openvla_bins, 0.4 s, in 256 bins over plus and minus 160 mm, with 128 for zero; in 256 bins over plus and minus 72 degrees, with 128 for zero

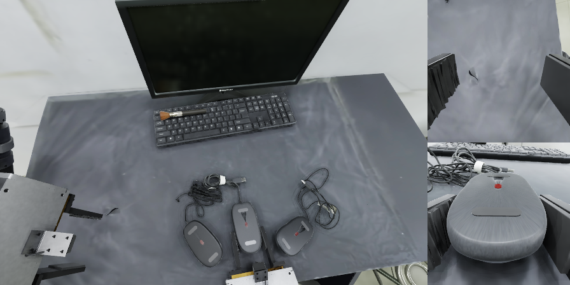R 83 227 485, -16 -74 65, 99 -16 6, 61. L -228 169 348, 20 44 88, -11 90 -42, 72. Camera 555, 4 -42 -91

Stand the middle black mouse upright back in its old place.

127 125 122 128 129 127 202 128 128 128 128 128 128 255
